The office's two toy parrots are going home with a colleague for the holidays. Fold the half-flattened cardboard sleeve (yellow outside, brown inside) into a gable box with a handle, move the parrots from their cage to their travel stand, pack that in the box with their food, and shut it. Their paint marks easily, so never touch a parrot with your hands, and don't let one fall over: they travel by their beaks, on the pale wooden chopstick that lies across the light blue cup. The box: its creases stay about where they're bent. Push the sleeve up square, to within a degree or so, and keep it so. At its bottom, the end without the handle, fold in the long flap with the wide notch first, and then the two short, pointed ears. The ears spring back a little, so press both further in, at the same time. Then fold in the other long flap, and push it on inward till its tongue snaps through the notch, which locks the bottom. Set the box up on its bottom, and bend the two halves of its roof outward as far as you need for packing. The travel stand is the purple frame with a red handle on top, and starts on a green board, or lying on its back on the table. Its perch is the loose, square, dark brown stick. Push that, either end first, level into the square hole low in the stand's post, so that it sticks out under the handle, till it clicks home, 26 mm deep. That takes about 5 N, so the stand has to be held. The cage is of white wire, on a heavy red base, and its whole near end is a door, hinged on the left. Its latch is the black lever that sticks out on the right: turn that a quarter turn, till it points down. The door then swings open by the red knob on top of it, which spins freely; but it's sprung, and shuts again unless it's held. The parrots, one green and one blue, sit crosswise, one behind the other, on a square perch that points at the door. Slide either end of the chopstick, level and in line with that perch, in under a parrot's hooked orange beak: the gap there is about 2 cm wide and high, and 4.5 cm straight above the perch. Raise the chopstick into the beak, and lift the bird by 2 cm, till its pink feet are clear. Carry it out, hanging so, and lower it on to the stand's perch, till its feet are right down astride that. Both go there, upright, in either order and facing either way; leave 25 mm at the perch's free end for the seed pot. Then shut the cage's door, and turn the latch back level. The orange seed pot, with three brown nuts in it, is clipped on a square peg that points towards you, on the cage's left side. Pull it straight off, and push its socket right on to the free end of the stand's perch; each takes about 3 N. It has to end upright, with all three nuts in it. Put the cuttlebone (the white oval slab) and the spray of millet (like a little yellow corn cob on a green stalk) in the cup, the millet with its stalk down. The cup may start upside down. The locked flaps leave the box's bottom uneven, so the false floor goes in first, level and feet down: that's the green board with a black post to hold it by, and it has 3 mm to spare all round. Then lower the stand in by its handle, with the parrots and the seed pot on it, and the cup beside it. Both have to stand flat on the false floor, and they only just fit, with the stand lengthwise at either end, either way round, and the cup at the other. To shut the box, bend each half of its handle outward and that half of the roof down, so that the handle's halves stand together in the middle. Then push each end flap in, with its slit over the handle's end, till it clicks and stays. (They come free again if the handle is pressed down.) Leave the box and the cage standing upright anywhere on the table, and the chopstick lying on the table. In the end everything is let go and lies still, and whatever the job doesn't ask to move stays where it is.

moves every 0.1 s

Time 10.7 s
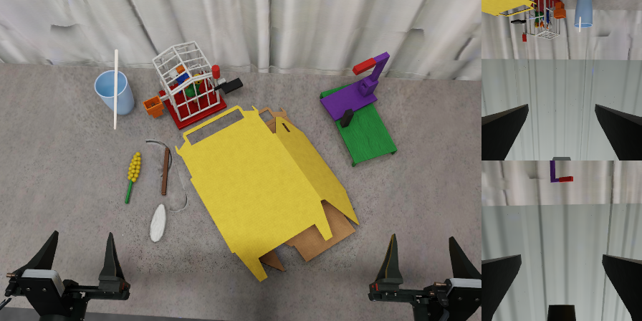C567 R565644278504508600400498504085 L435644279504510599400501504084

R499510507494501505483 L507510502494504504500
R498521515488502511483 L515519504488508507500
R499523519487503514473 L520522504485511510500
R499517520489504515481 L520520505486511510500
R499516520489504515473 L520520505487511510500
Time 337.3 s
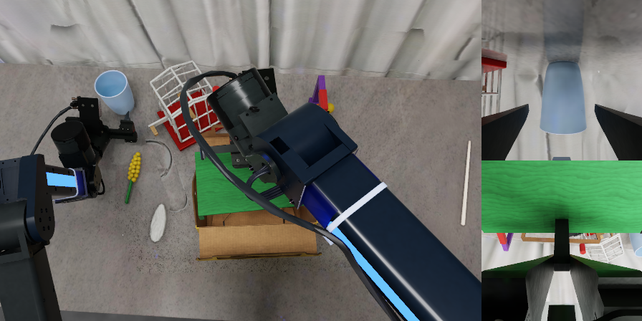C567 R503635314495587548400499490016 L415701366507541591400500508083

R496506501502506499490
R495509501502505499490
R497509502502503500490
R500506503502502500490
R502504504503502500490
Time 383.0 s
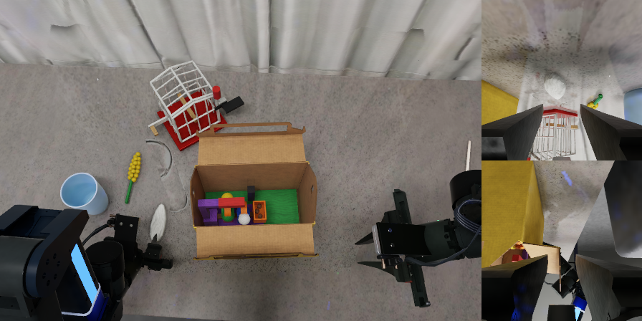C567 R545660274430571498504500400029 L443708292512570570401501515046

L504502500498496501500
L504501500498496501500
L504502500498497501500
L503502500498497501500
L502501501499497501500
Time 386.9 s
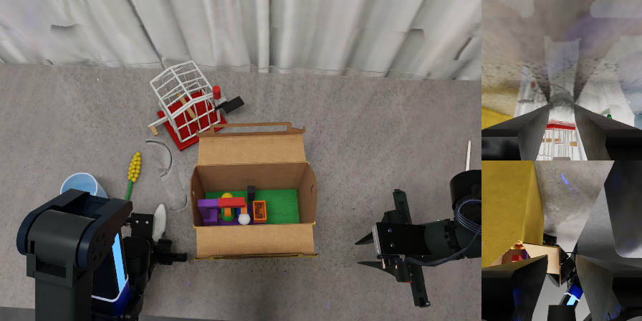C567 R545660274430571498504500400029 L446718295505572569400500507031

L500501499499500500470
L500501499499500500470
L500501499499500500470
hold
hold
hold
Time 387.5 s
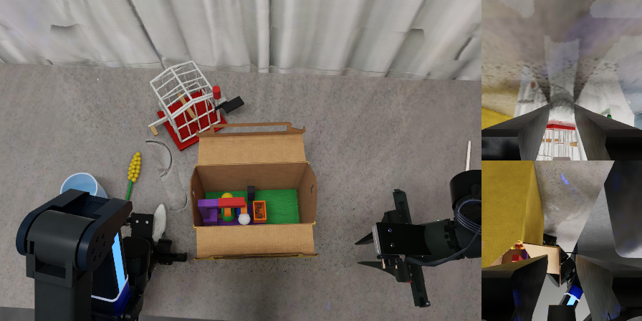C567 R545660274430571498504500400029 L446718295505572569400500507031

hold
L497480501497502502490
L493459502494505504490
L489457505491509507490
L486471501485512510490
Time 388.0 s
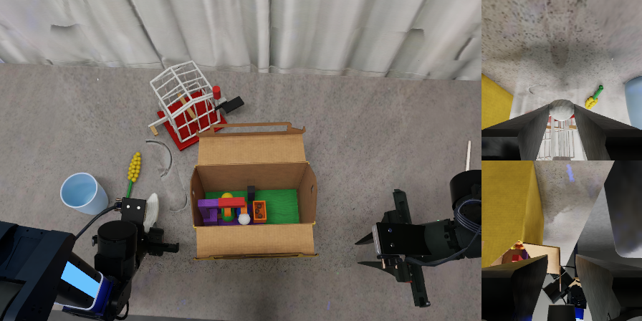C567 R545660274430571498504500400029 L444704297505575566401497511031

L485478499482514512490
L485476500483514512490
L484474501483514511490
L485473502484514511490
L485473502484515511490
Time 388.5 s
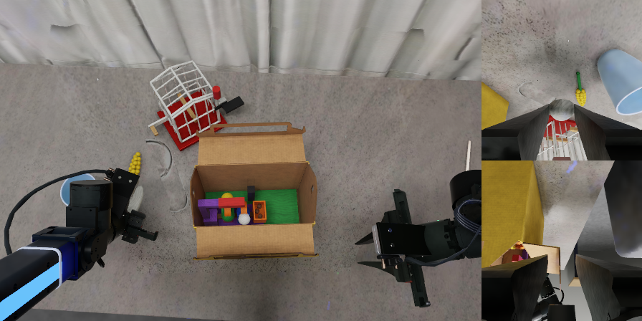C567 R545660274430571498504500400029 L436691300500589545406484531031

L484472502484514511490
L483471503484514511490
L482471504485514511490
L483475504485514511490
L483477503484514511490
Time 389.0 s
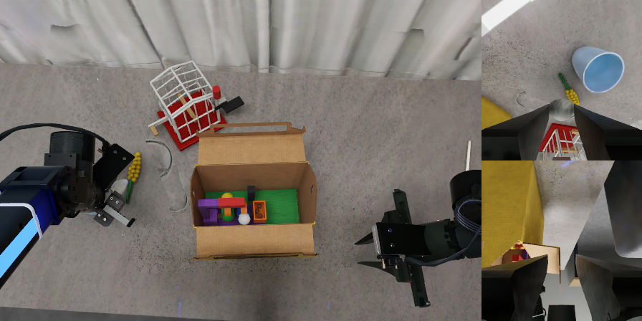C567 R545660274430571498504500400029 L428678303491597524418479553031

L483480504484513511490
L482482504484513511490
L482486504484513511490
L482487504485514511490
L482491504485514511490
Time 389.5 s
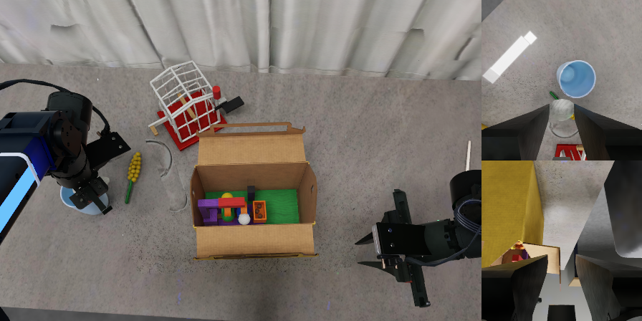C567 R545660274430571498504500400029 L419669306475597503436481574031

L482493505485513510490
L482497505484513510490
L482499505484513511490
L483500505485513510490
L485500504487511508490
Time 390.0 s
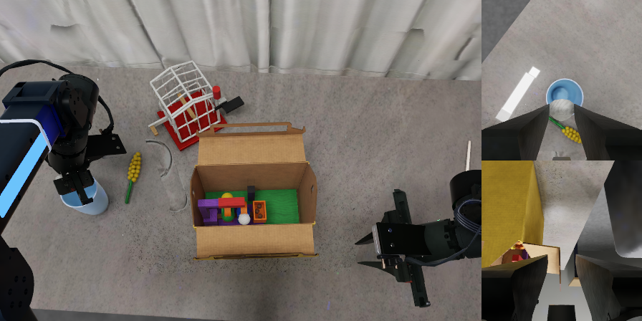C567 R545660274430571498504500400029 L411668309460591489451489587031

L488500504490509507490
L494500502493506504490
L495500502494505503490
L494500502494505504490
L492500502493506505490
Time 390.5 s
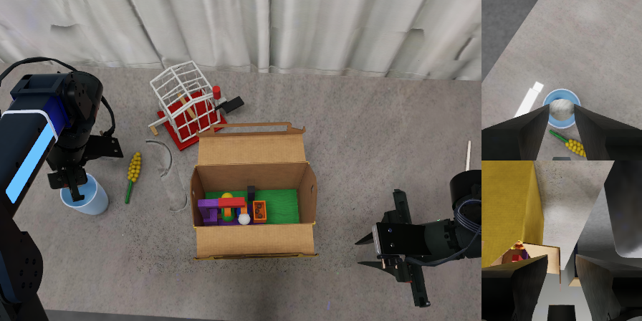C567 R545660274430571498504500400029 L407669311450585484461495592031

L492500503492506505490
L493500503493505504490
L496501501495503502490
L498500500497502501490
hold
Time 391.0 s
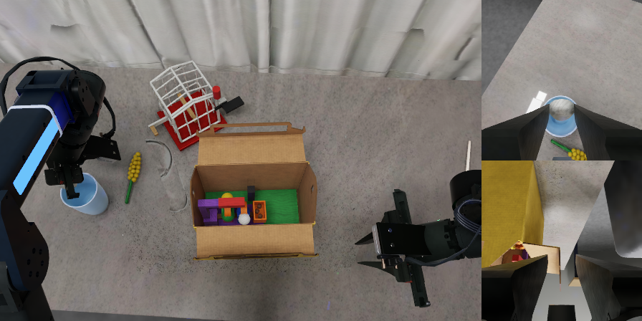C567 R545660274430571498504500400029 L405669312446582481465499594031

hold
hold
hold
hold
hold
hold
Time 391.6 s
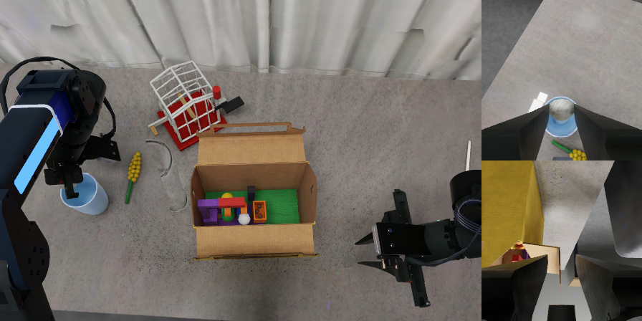C567 R545660274430571498504500400029 L405669312446582480466500594031

hold
L501509499
L501518500
L501527500
L500531502
L500532502
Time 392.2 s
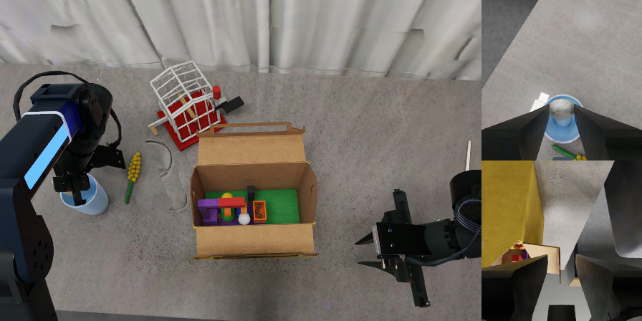C567 R545660274430571498504500400029 L405679311446581479466501594031

L500532502
L500531502
L500531502
L500527502
L500523502
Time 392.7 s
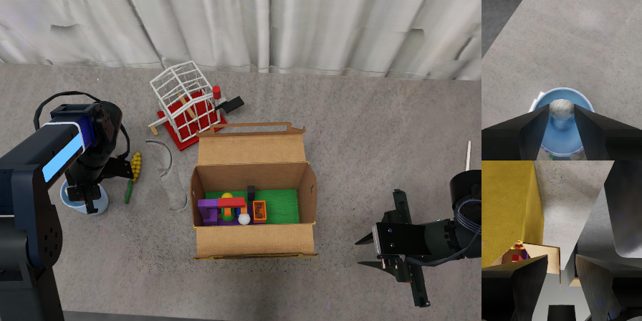C567 R545660274430571498504500400029 L405692311446581479466501594031

L500518502
L500516501
L501510501501500499514
L501504501501500499509
L501501501501500499507
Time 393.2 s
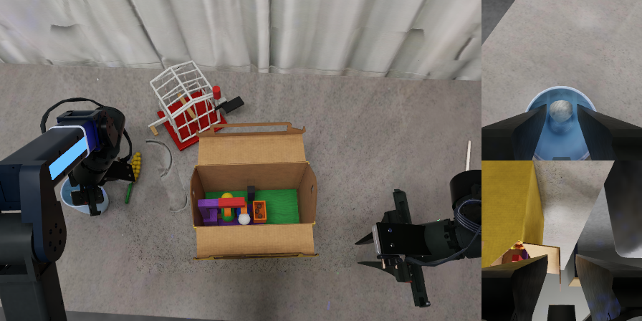C567 R545660274430571498504500400029 L404696311444580480467500594038

L503504500
L503503500
L504503500
L504504500
L503503500
L503503500
L503504500
L506490501
L509475502
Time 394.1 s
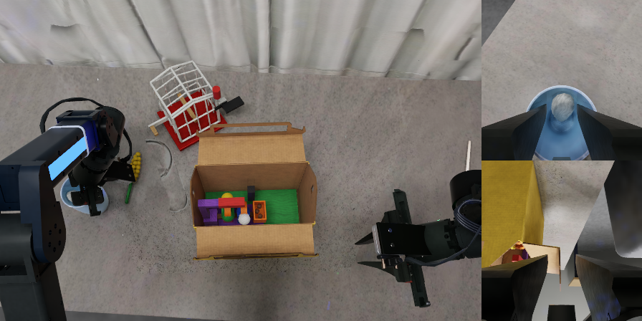C567 R545660274430571498504500400029 L404695311445581480467501594038

L510464503
L510461503
L507477499
L504491498
L503499498
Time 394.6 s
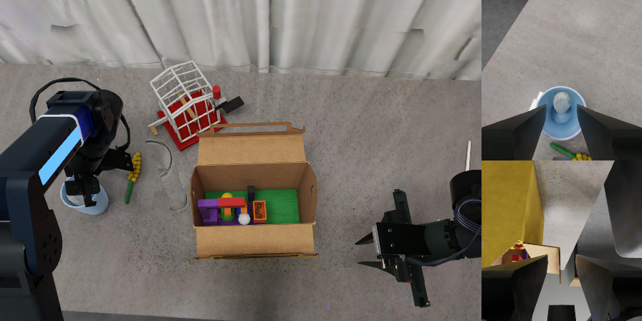C567 R545660274430571498504500400029 L407683312445581480467501594038

L503500500
L503500500
L503500500
L502500500
L502500500
L502500500
L502500500
L502500500
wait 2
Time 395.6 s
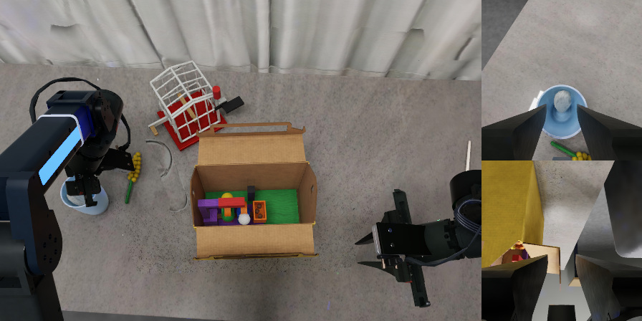C567 R545660274430571498504500400029 L407684312446582480467501594038

hold
hold
L512500510504493498505
L524500520507486495505
L521503514505489495500
L518507509504488494500
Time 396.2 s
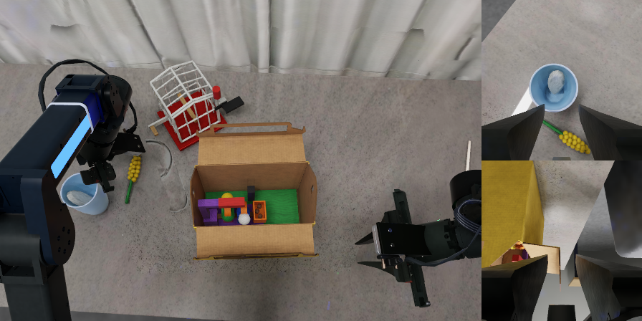C567 R545660274430571498504500400029 L414683318452586481457495590043

L517509513506485494500
L517512516509481493500
L517515514508480492500
L515516514509480492500
L514517514509481492500
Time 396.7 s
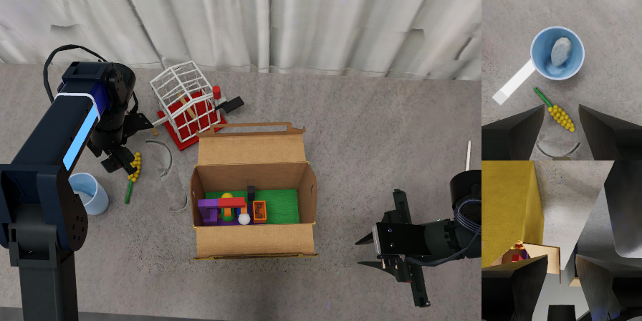C567 R545660274430571498504500400029 L422687326469593483432491573043

L513517515510481492500
L512518516510480492500
L512519517510480492500
L511520517510480492500
L510520517510481492500
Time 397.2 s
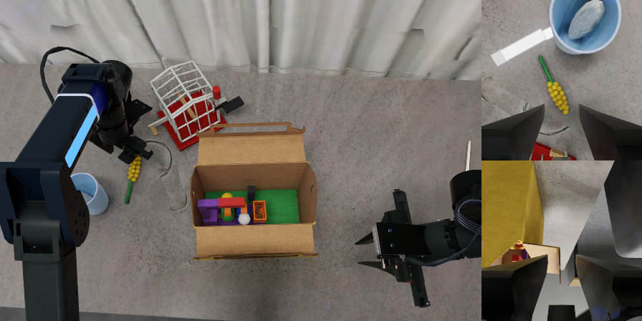C567 R545660274430571498504500400029 L427694333485598490412492548043

L510521517511481492500
L508523516510481492500
L506521515509483493500
L503517512508487495500
L501516509506490496500
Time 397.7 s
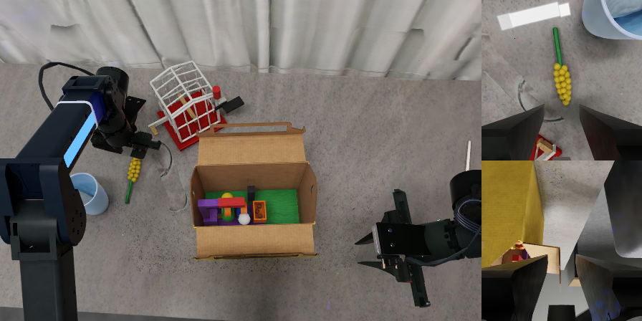C567 R545660274430571498504500400029 L430702337497600500403497524043

L500514508505492497500
L499511508505494498500
L499511506504495498500
L499510506504495498500
L499510507504495498500
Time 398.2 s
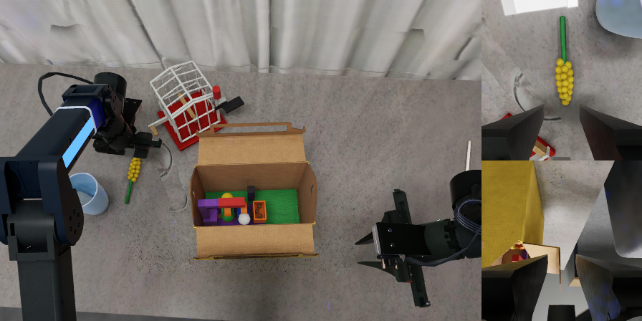C567 R545660274430571498504500400029 L430706339500600505401500515043

L499510506504495498500
L499508505503497499500
L499506503
L500504503
L500504502
